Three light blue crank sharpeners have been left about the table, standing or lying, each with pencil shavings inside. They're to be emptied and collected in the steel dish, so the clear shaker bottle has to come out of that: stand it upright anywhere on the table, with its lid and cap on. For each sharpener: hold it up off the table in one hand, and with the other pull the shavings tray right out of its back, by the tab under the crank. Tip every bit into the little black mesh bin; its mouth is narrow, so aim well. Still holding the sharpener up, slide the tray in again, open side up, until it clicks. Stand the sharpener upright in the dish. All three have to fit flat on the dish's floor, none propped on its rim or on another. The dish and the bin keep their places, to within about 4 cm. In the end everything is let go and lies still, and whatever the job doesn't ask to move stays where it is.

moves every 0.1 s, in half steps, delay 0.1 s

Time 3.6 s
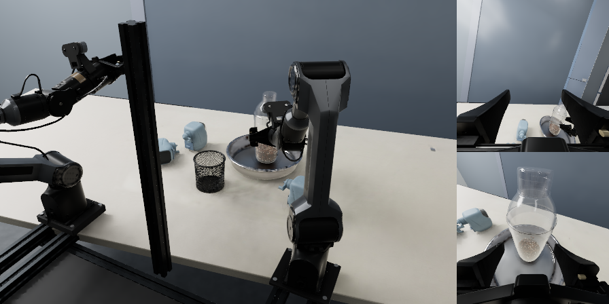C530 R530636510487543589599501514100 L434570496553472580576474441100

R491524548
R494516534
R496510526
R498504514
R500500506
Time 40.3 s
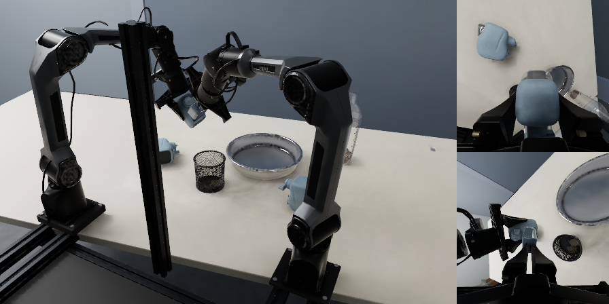C530 R480605491471569567560567457003 L471618508529594520576465555060

R501508504 L504498493
R501508504 L504498493
R506498494498498499497 L504498493
R512488481496496499497 L504498493
R511486478 L503502499
R507486477 L495506509
R506480475492496498497 L491508516
R505474470490496497497 L486508517
R505474470490494497497 L485508520503498503490
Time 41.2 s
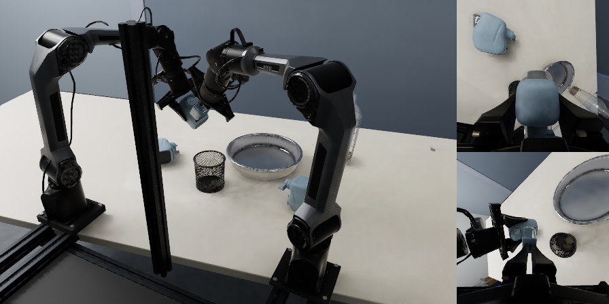C530 R482604488472571564562565455003 L473618505532593516576465555060

R503472470486492498497 L482508524505496506490
R503472471482488497497 L482506524506496506490
R503476476484490497497 L482506524506496506490
R502490488488492498497 L480504525506496506490
R501508496490496497497 L477504526506494506490
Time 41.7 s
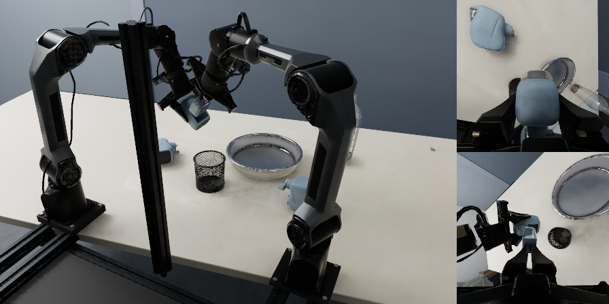C530 R482598484469576557564561453003 L474617503533593515577465554060

R500510500494498498497 L479504527506494506490
R499510502 L478504529506494506490
R500512506 L478504529507494504490
R501512504 L478504529507494504490
R501512503 L481504528507494504490
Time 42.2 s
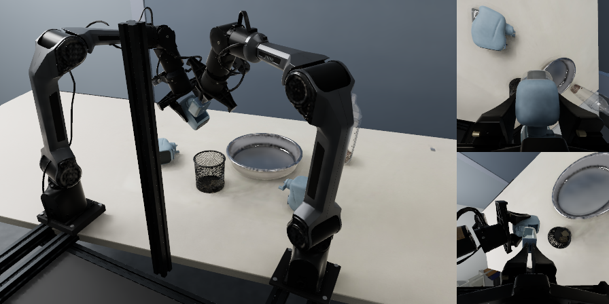C530 R482599485469577556564560453003 L474617503532594515577465554060

R501512503 L481504528507496504490
R502510501 L484504524505496504490
R503510499 L487502521505496504490
R503506497 L491502514
R501502496 L494502511
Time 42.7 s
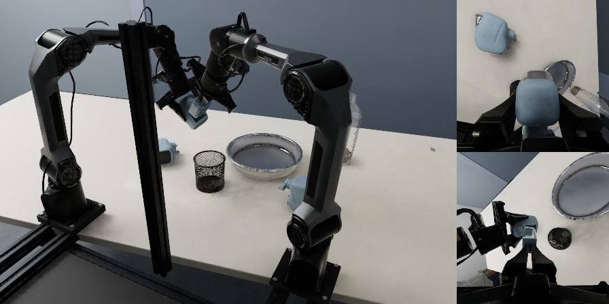C530 R482600486469577555565560452003 L472618504530594517577466554060

R502500494 L497502510
R500500494 L498500506
R499498496
hold
hold
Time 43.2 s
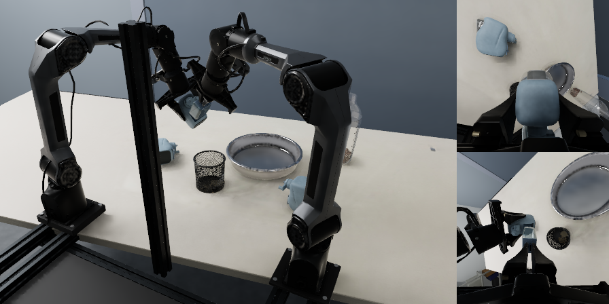C530 R482601486470578554565559452003 L472618506530594518576465554060

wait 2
R499502502
R499504504
R498506506
R497508510
R497508510
R499506510
R500504508
R500502508
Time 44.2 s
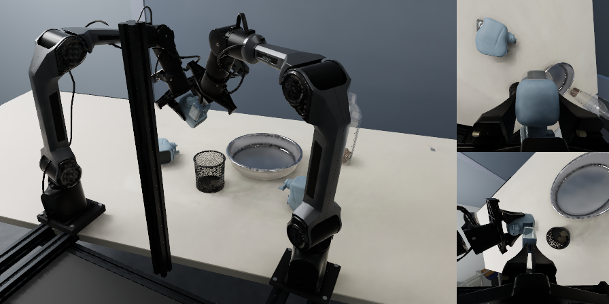C530 R482602486470579554566558452003 L472617506530594519576465554060

R500502508
R500502508
R500502506
R499504504
hold
hold
